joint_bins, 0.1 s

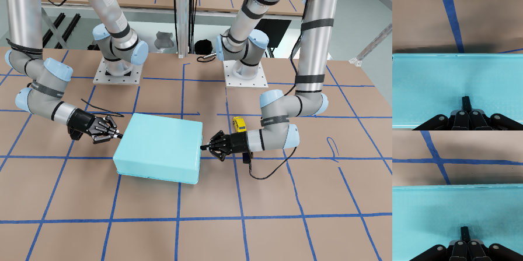R joints 62 -75 127 -113 -32 48, 502 -235 105, 18 86 -49, -98 13 -13, 0. L joints -81 -117 -111 -65 30 -56, 547 89 104, -6 -87 -49, 98 -14 13, 0. Camera 814 19 706, -50 6 -87, 2 100 6

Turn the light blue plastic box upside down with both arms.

128 129 128 126 127 130 0 128 127 128 130 129 126 0
